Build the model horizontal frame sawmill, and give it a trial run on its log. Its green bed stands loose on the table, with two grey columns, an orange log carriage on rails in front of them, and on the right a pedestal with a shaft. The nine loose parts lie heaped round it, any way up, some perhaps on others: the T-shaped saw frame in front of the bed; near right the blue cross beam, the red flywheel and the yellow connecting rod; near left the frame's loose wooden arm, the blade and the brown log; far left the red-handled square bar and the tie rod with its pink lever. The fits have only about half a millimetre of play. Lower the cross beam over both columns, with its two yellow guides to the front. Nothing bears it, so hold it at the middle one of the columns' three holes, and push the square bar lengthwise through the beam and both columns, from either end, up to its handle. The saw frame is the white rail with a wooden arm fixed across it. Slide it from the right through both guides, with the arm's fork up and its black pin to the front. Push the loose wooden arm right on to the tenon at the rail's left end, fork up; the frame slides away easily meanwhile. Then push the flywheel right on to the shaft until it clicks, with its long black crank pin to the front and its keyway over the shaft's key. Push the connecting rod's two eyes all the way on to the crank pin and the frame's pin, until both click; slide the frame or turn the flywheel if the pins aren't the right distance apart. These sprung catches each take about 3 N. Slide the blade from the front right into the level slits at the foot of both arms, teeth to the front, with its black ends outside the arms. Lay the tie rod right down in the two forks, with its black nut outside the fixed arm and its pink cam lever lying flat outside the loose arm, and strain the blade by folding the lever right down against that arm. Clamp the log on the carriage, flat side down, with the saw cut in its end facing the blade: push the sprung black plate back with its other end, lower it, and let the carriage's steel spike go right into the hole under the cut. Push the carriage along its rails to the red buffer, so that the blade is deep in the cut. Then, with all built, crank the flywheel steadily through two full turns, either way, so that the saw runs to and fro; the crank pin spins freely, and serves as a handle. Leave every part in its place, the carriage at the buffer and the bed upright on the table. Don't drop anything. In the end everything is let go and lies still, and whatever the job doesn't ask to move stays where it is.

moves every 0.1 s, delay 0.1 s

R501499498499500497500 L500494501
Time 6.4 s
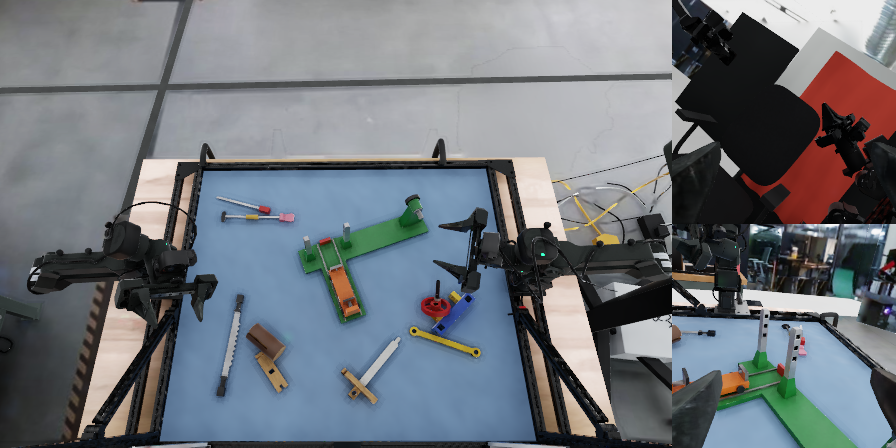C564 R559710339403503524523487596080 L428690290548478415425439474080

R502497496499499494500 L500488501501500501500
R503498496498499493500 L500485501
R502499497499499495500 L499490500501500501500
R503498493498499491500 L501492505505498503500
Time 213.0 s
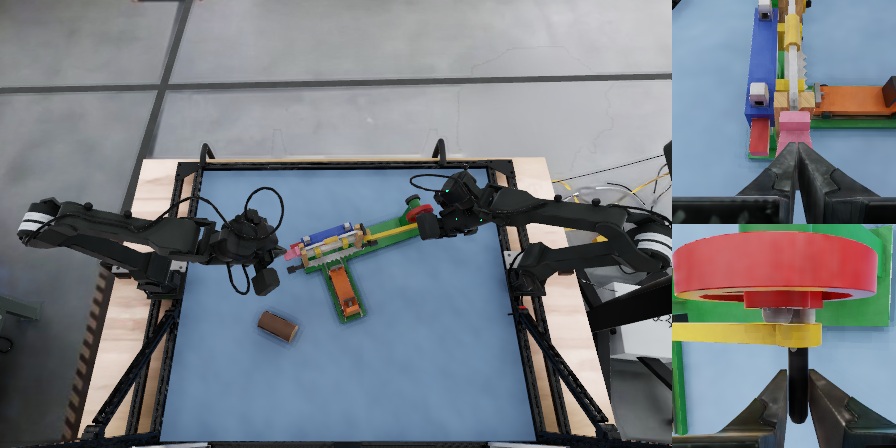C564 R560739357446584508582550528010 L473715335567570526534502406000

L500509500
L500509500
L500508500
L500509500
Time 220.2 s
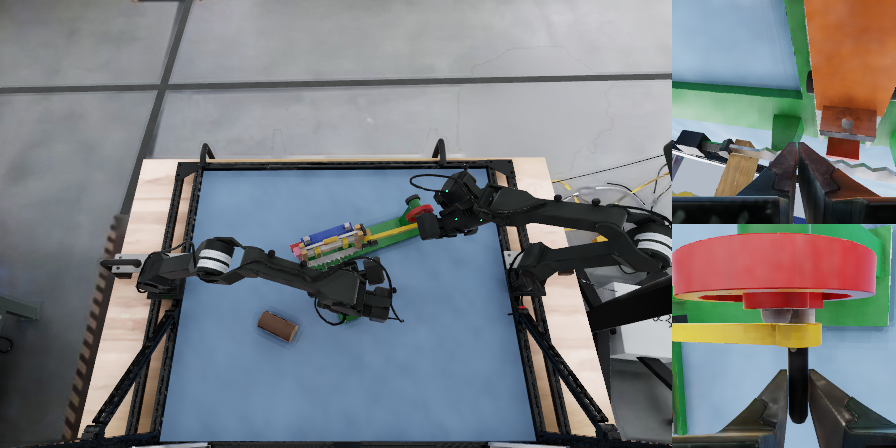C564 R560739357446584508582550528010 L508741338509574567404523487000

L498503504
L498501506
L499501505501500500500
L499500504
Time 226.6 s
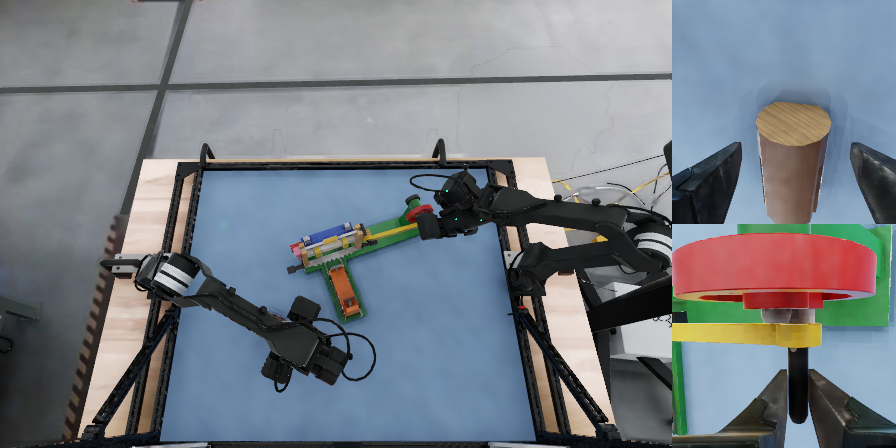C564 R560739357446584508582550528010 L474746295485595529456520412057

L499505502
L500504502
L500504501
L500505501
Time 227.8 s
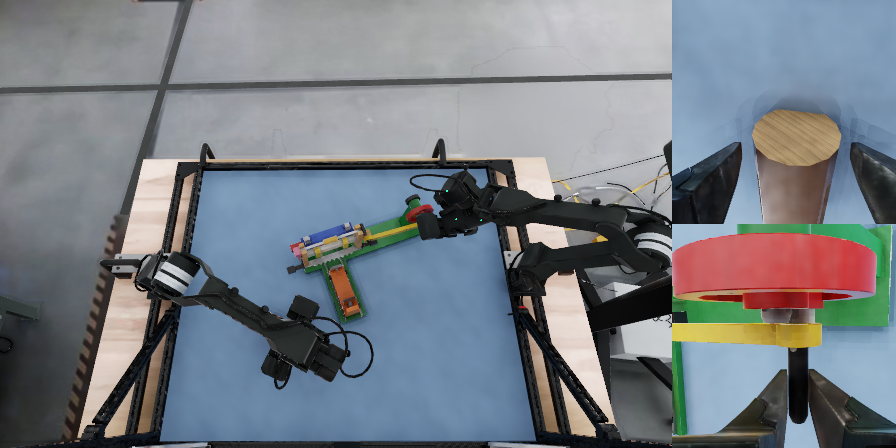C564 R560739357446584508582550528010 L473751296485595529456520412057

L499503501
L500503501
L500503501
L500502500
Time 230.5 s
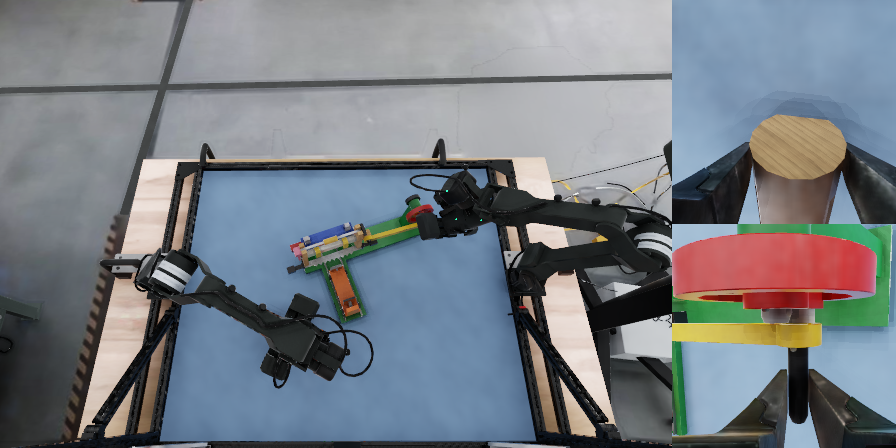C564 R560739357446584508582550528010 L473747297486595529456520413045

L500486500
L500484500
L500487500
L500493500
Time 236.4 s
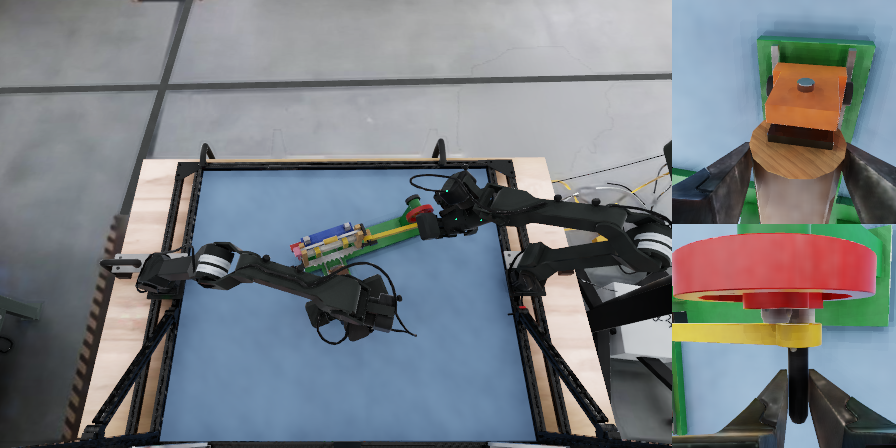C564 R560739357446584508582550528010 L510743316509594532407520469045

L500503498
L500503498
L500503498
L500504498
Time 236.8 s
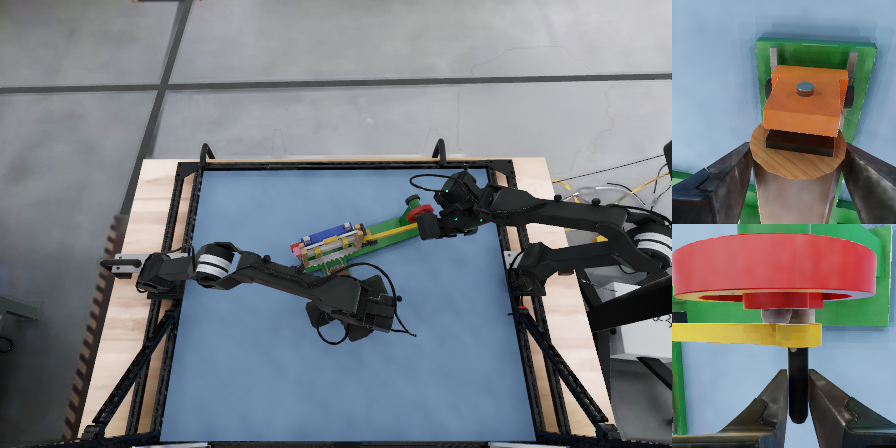C564 R560739357446584508582550528010 L510744316509594532407520469045

L500503498
L500504498
L500503498
L500501498
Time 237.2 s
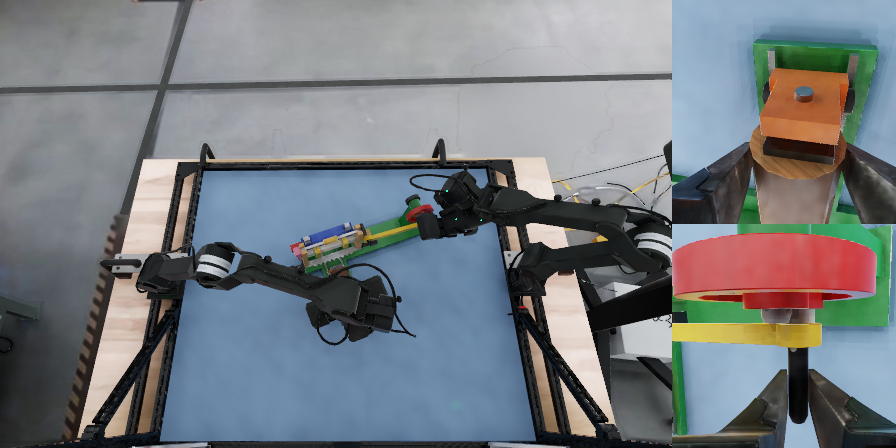C564 R560739357446584508582550528010 L510745316509594532407520469045

L500501498
L500501498
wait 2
L499500500500500500506
L498501501
L499500502
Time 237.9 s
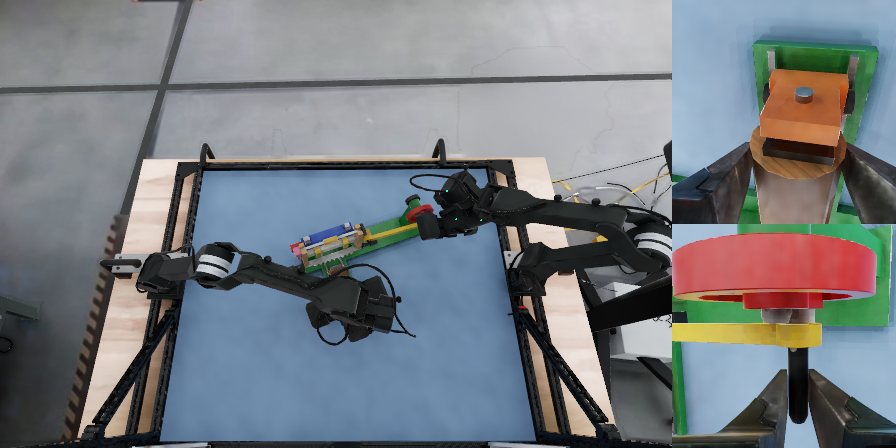C564 R560739357446584508582550528010 L510745316510594533407520469045

L499500502
L498500503
L498500503
L498501504
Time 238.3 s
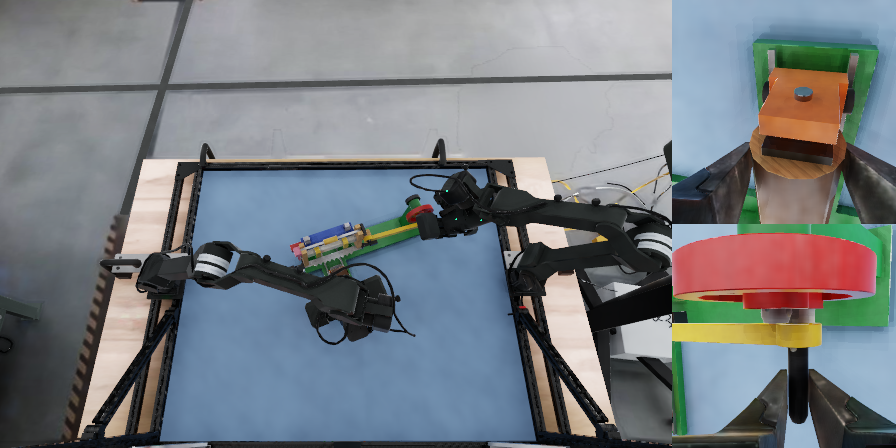C564 R560739357446584508582550528010 L510745316510594532407521469045

L499500503
L499500503
L499500504
L499500504
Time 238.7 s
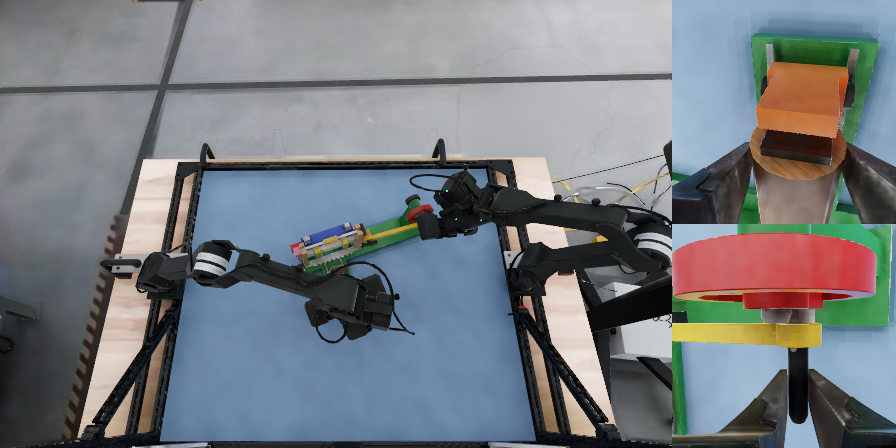C564 R560739357446584508582550528010 L509745317510594532407521469046

L499500504
L499500504
L498500505
L498500505
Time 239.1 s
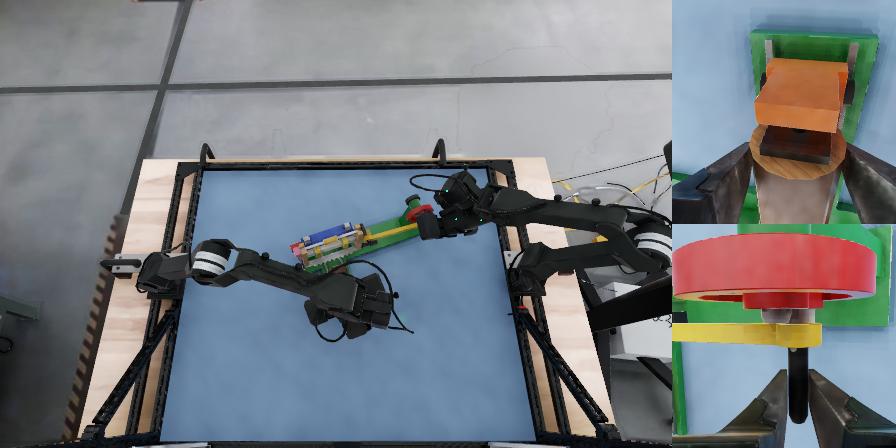C564 R560739357446584508582550528010 L509745318510594532407520469046

L500500504
hold
L500500502
L499500502
L500500502
L500500502
hold
L498500505
L498500508
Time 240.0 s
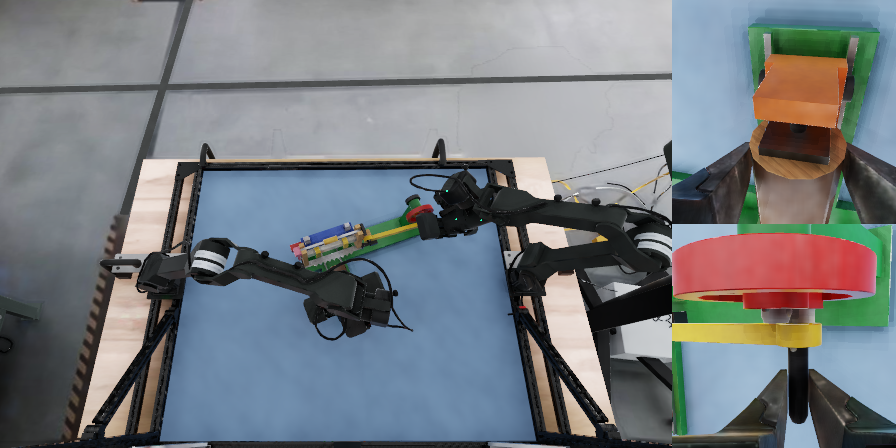C564 R560739357446584508582550528010 L509745318510594531407520469046

L497501511
L496501512
L495501514
L495501514
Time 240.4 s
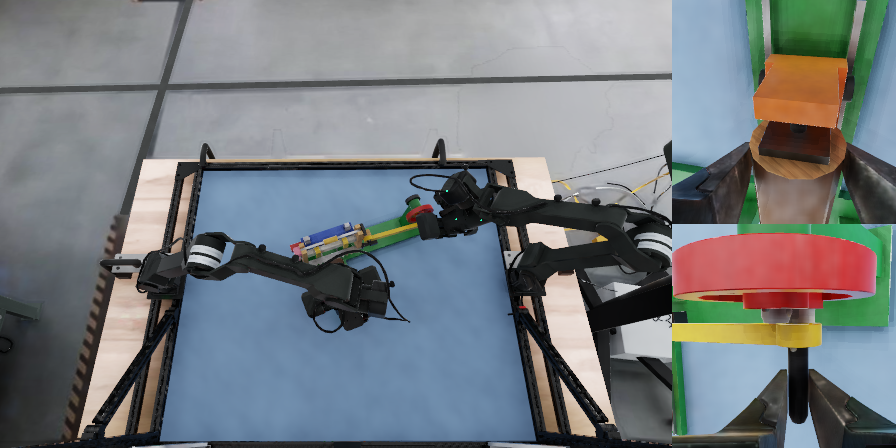C564 R560739357446584508582550528010 L507745322510594531407520469045

L497501509
L497500507
L497500509500500501500
L497501509
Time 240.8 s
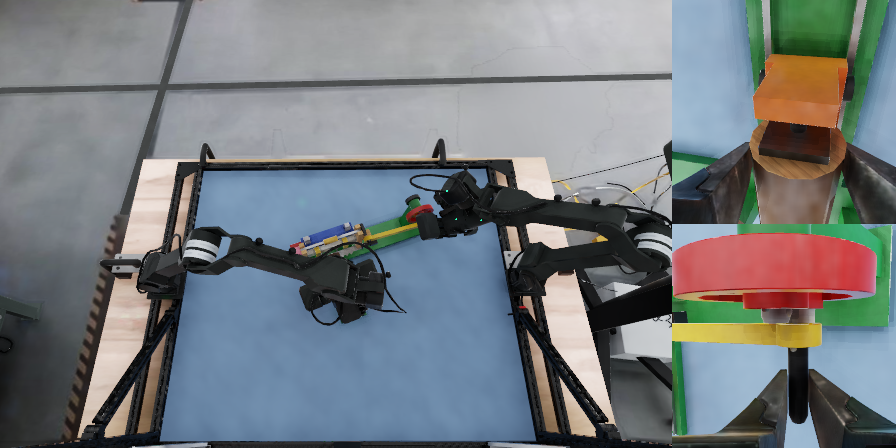C564 R560739357446584508582550528010 L506745327510594531407520469045

L497500507
L497500508
L497500508
L498500508
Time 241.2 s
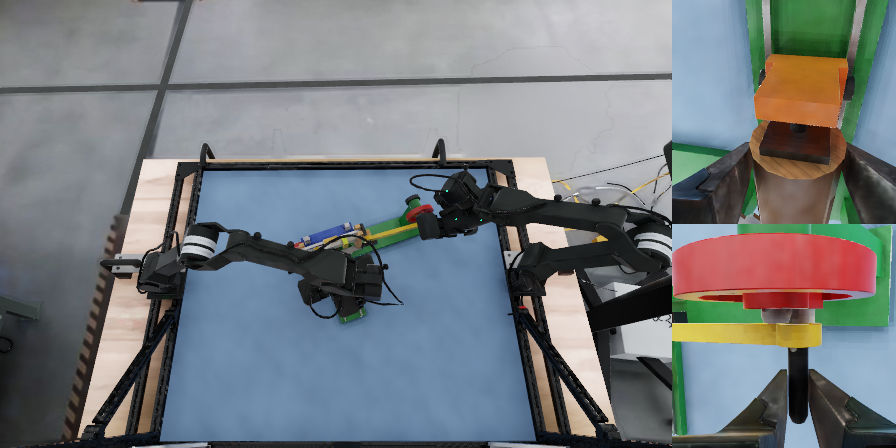C564 R560739357446584508582550528010 L505745330509595531407519469045

L498500507
L498501507
L498500506
L498500505501500500500
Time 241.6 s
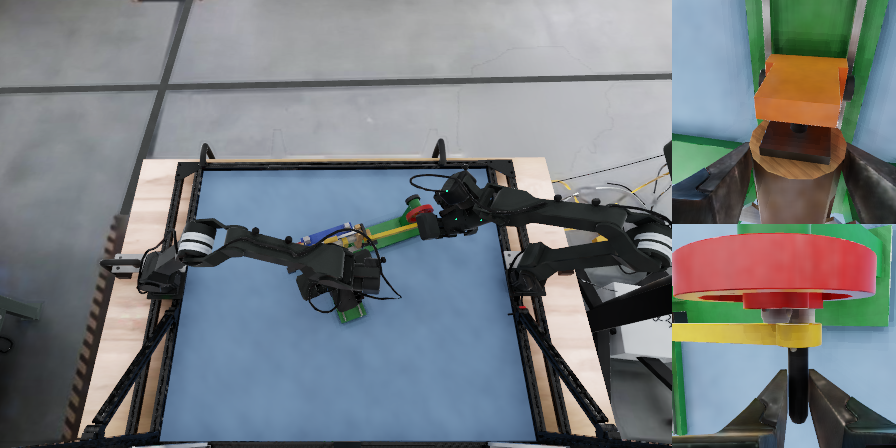C564 R560739357446584508582550528010 L504745332509595531407519469045

L499500504
L498501504
L498501504
L499501504
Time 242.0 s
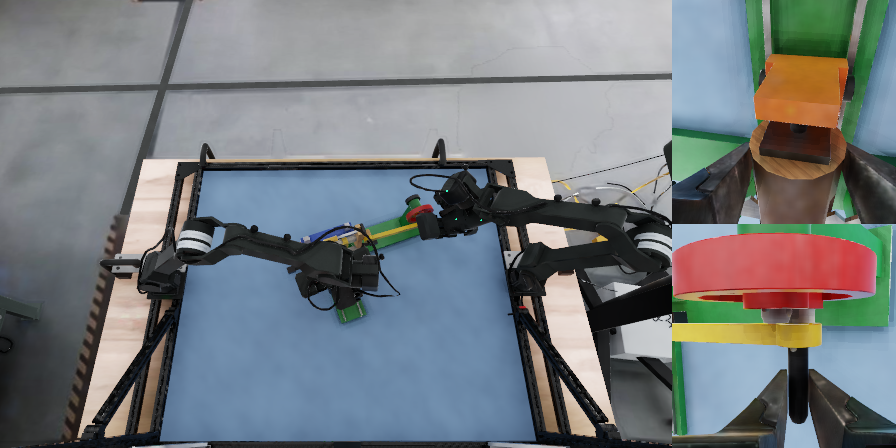C564 R560739357446584508582550528010 L503745334509594531407520469045

L499500504
L499500503
L499500503
L499501502
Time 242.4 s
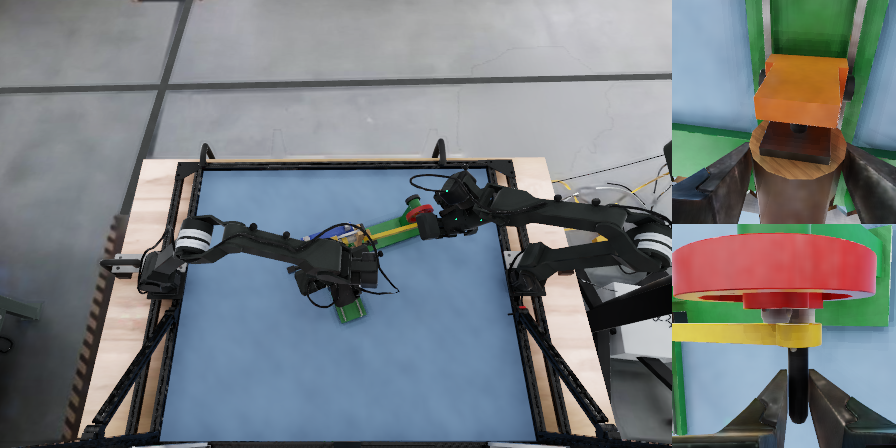C564 R560739357446584508582550528010 L503745335509594532407520469045

L499501502
L499501502
L499501503
L498500503
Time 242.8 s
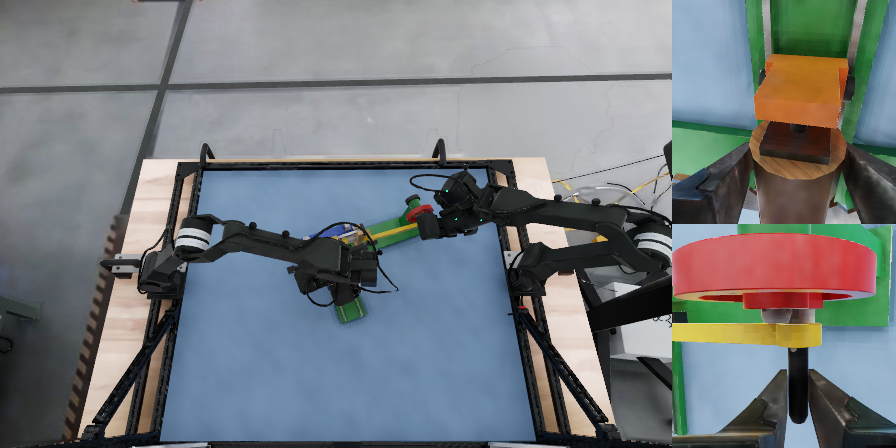C564 R560739357446584508582550528010 L503745336509594532407520469045

L498501503
L499500503
L500500503
L499501503
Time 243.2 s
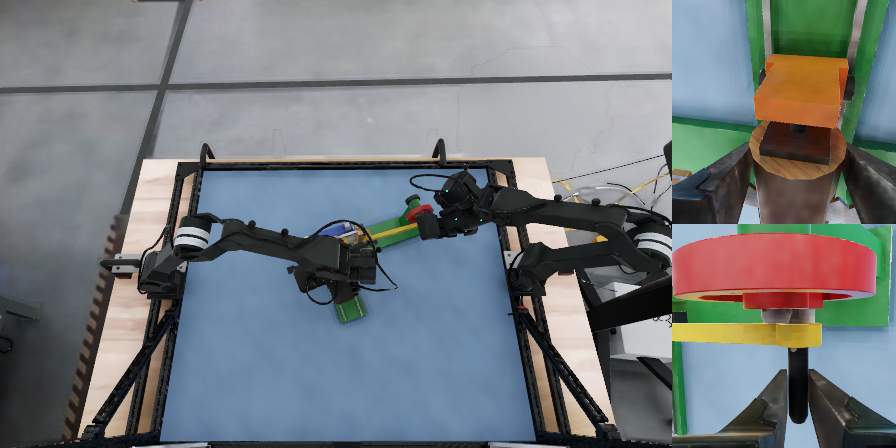C564 R560739357446584508582550528010 L502745337510594531407520469045

L499501502
hold
hold
L499501502
L499500502
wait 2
L500500501501499501514
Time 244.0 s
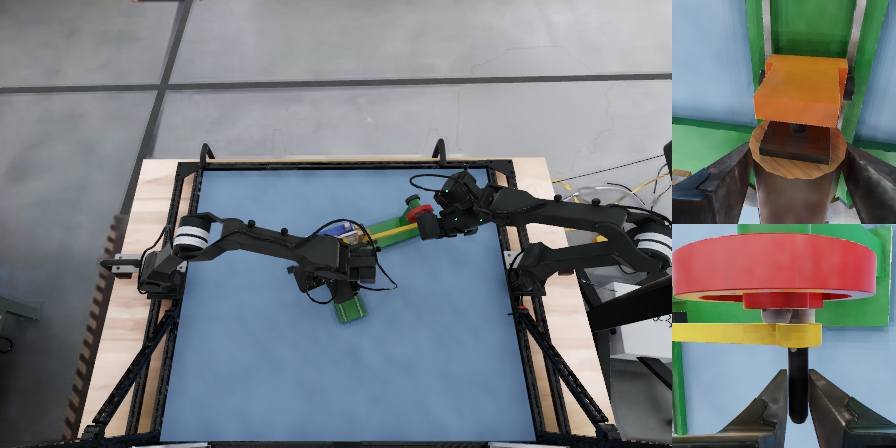C564 R560739357446584508582550528010 L502745337510595531407520469046

L500501501501499501513
L500500501500500500509
L501499498
L501499498
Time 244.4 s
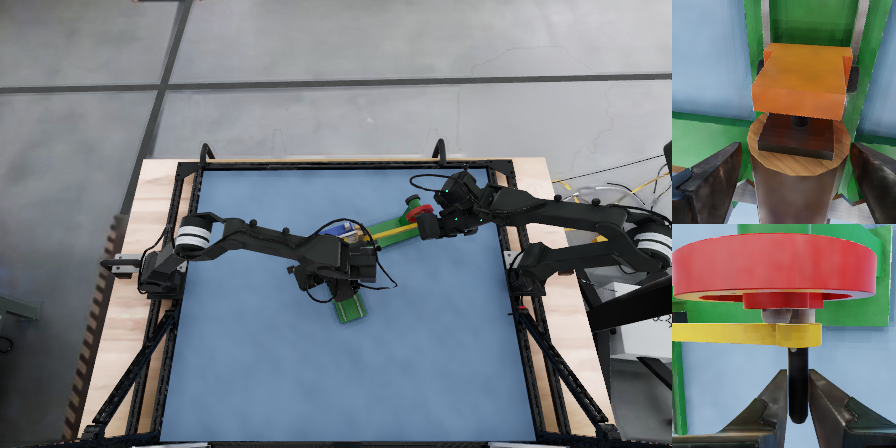C564 R560739357446584508582550528010 L502746338508594532407519469057

hold
L500499500
L499499499
L499493497
L498488496
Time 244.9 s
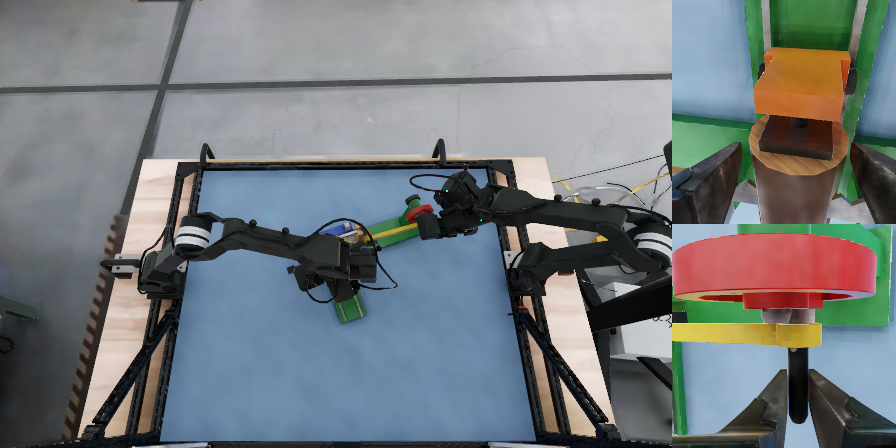C564 R560739357446584508582550528010 L502745337508594532407519469057

L499487496
L499487496
L499486496
L499485496
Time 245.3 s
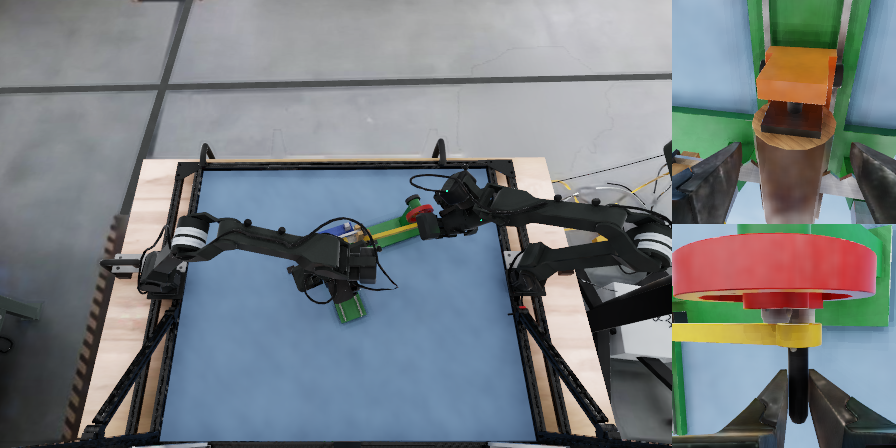C564 R560739357446584508582550528010 L501739336508594532407519469057

L499485495
L499485495
L499489497
L499489497
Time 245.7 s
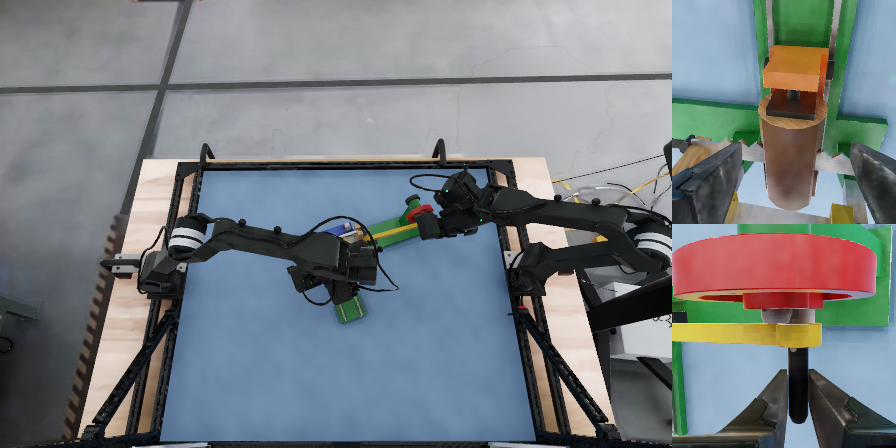C564 R560739357446584508582550528010 L501734334509594532407519469057

L498487496
L498485495
L499488496
L500493498
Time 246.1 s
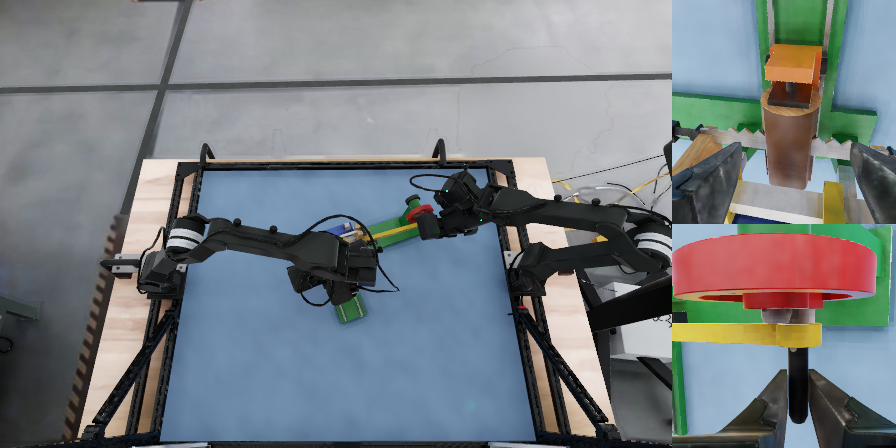C564 R560739357446584508582550528010 L500729332508594532407519469057

hold
hold
hold
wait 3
R496499498
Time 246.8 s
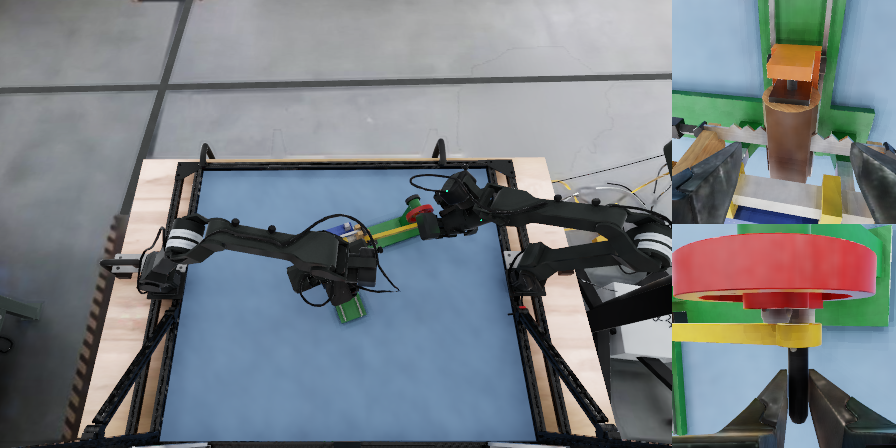C564 R560739357446584508582550528010 L501729332509594532407519469057

R492498497
R490496496
R491494496
R493491498
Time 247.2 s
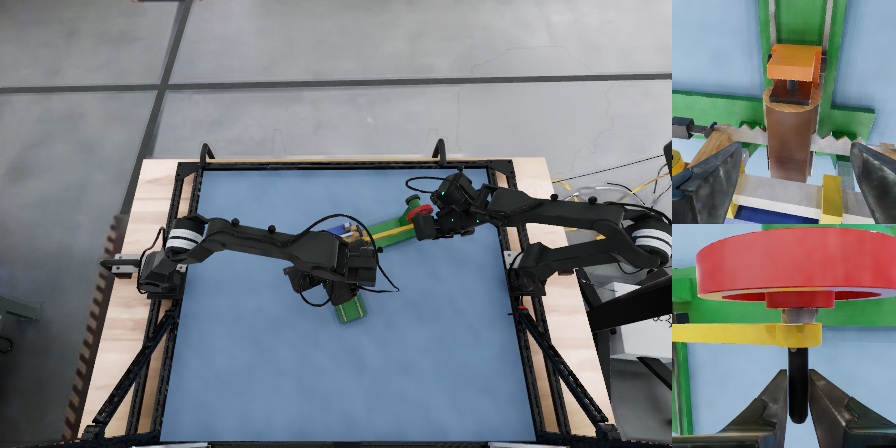C564 R557738356447584508582550528010 L501729332509594532407519469057

R495491499
R497490499
R498489499
R501489500
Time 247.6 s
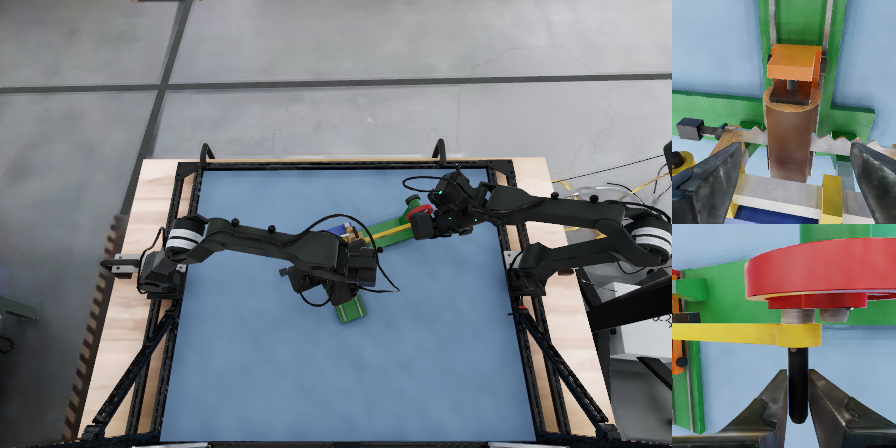C564 R555735355447584508582550528010 L501729332509594532407519469057

R504490501
R505490502
R507492502
R508495503
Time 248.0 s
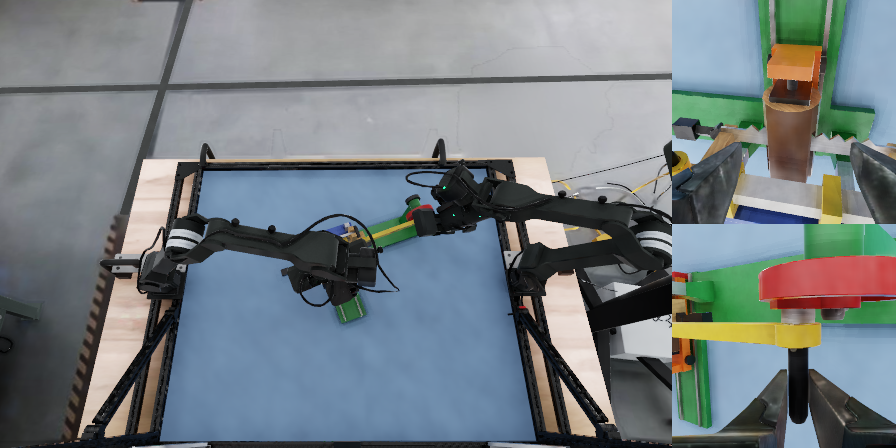C564 R557731355447584508582550527010 L501729332509594532407519469057

R509496503
R510498504
R510501503
R509503503
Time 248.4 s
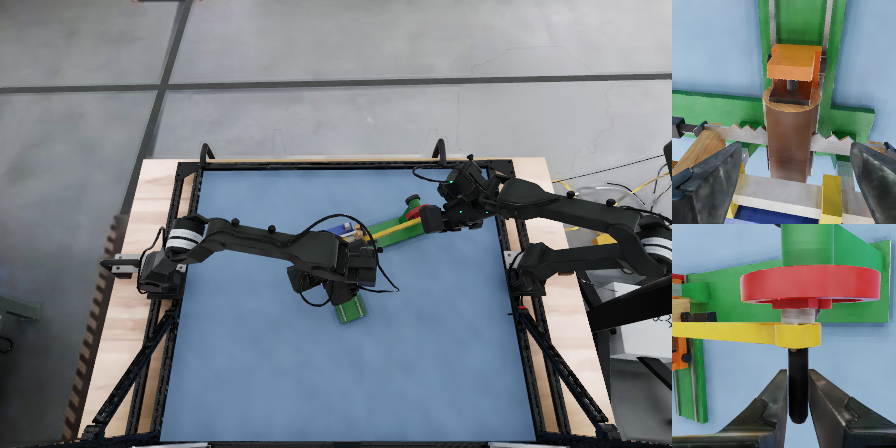C564 R560730357447584508582550527010 L501729332509594532407519469057

R508505503501500500500
R506507503
R505509502
R503510501
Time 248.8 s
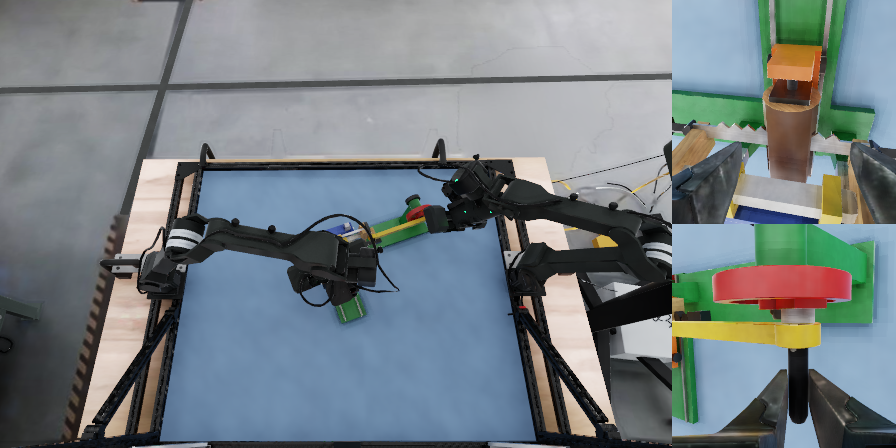C564 R563733358446584508582550528010 L501729332509594532407519469057

R501509501
R498510500
R497510499
R494508498
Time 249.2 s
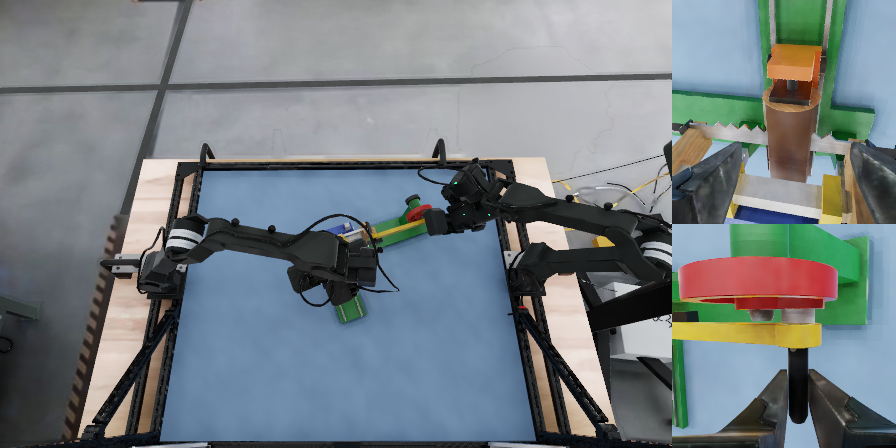C564 R563737358446584508582550528010 L501729332509594532407519469057

R493507497
R491505497
R491503496
R490500497
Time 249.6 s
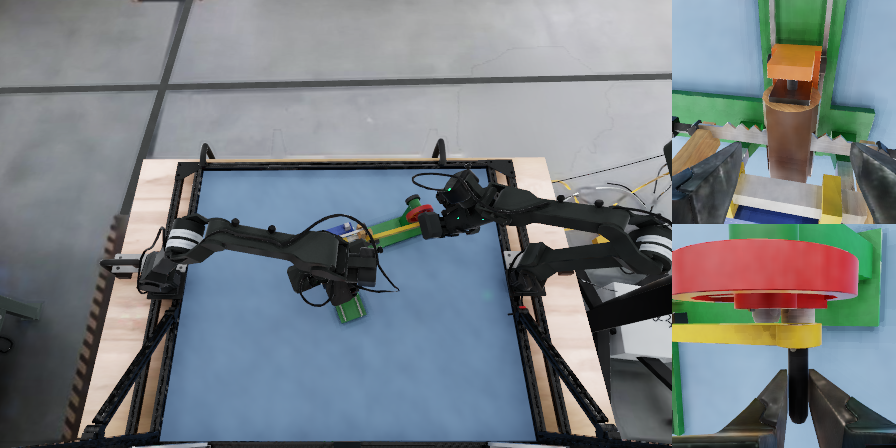C564 R561739357447584509582549528010 L501729332509594532407519469057

R490498497
R490495497
R491494497
R493491497
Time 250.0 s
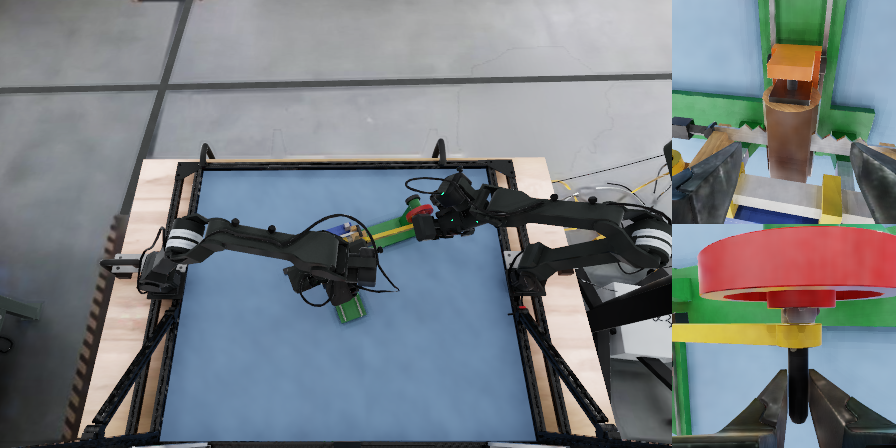C564 R556738355447584509582549528010 L501729332509594532407519469057

R495490498
R498490499
R499489500
R501489501
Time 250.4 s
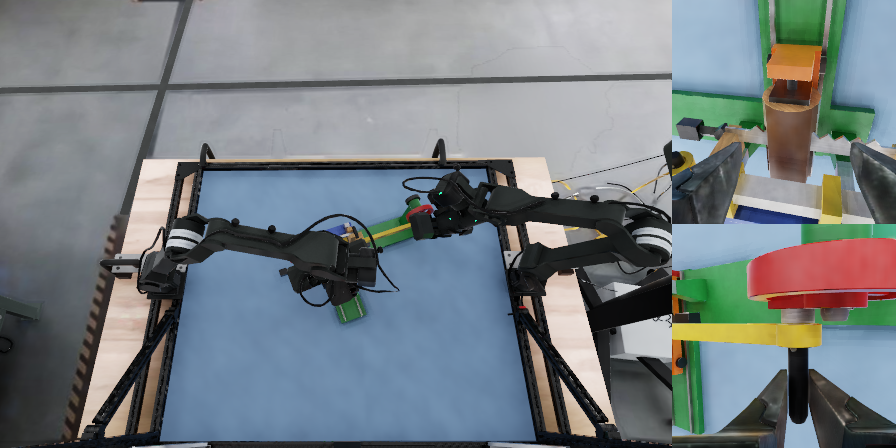C564 R555735355447584509582549528010 L501729332509594532407519469057

R504490501
R506491502
R507492502
R508495503
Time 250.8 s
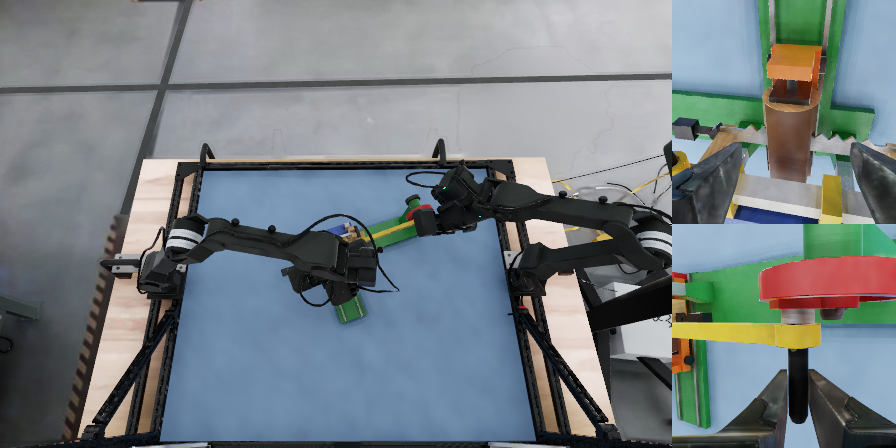C564 R557731356447584509583549528010 L500729332509594532407519469057

R509496503
R510499503
R510501503
R508504503
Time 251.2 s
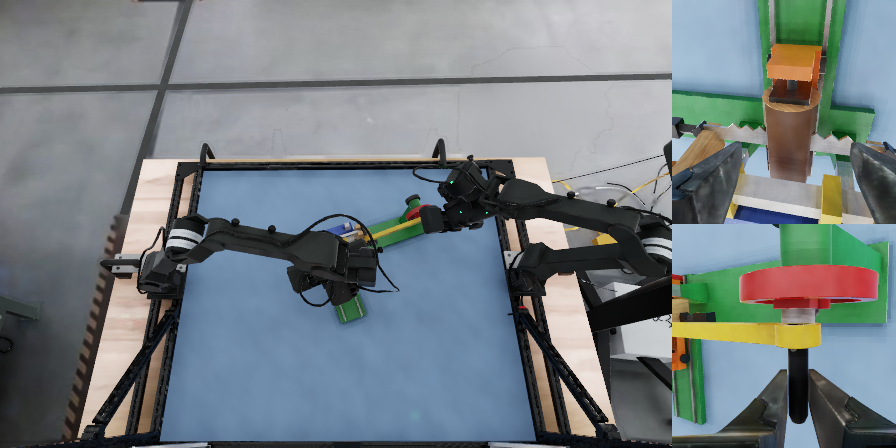C564 R561730357447584509583549528010 L500729332509594532407519469057

R507505503
R506507503
R505508502
R503509501
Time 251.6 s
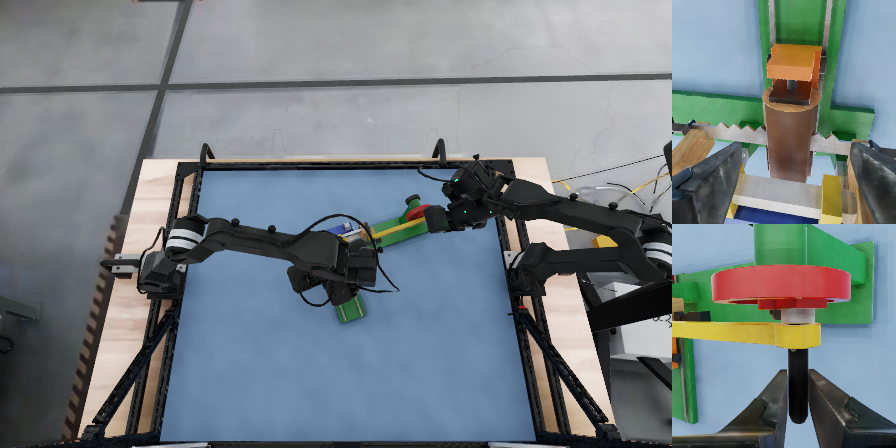C564 R563733358446584508582550528010 L500729332509594532407519469057

R501511500
R498511499
R496510499
R494508498
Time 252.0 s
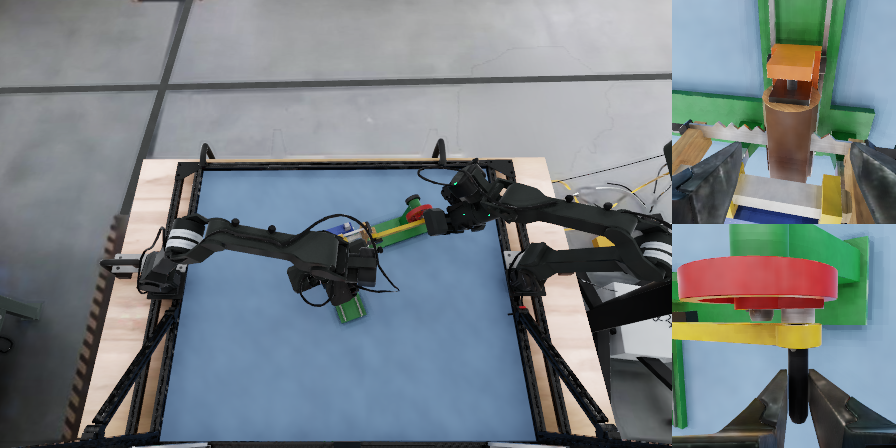C564 R563737358446584508582550528010 L500729332509594532407519469057

R493507497
R491504497
R491503497
R494501498
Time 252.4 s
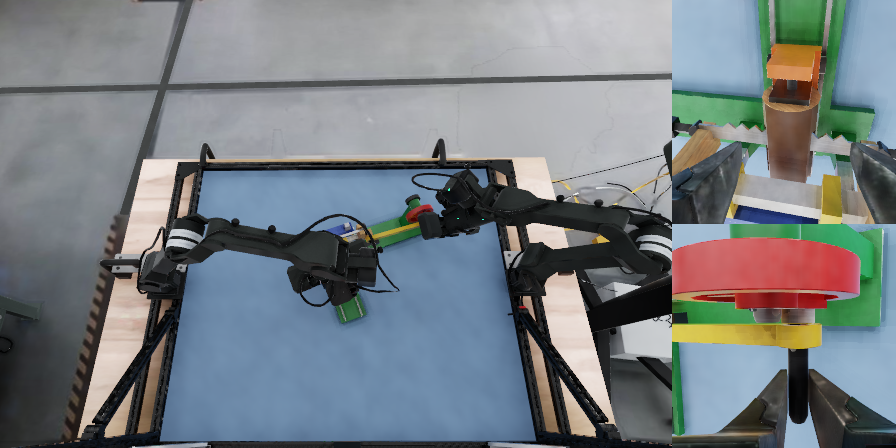C564 R560739357447584509582549528010 L500729332509594532407519469057

R495499498
R494498498
R494498498
R496499499
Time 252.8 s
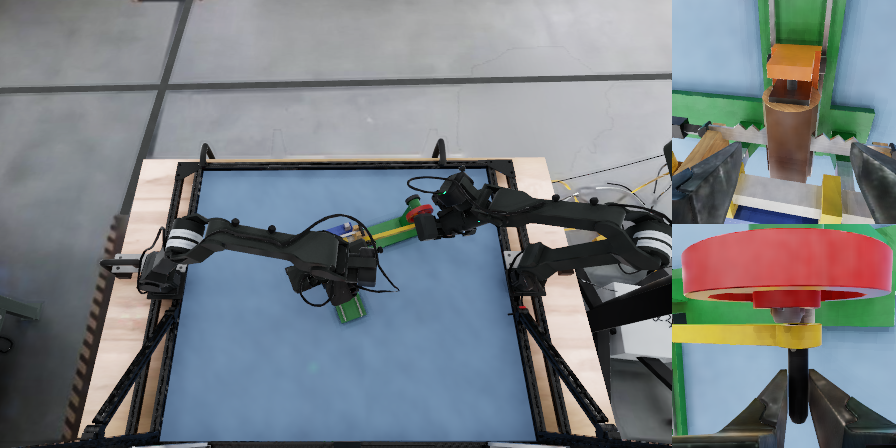C564 R558739356447584509583549528010 L500729332509594532407519469057

R495496499
R494493498
R496495498
R499498500
